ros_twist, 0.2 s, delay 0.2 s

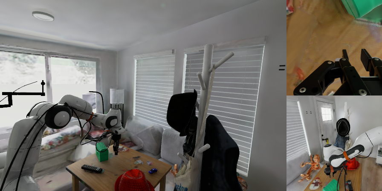R 581 117 63, 2 -1 -100, 72 69 1, 30. Camera -38 -744 647, 72 69 -12, 69 -72 3

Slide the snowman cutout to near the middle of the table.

twist: {linear: {x: 0.107, y: 0.098, z: -0.010}, angular: {x: -0.03, y: 0.02, z: 0.19}}
gripper: {position: 0.030}
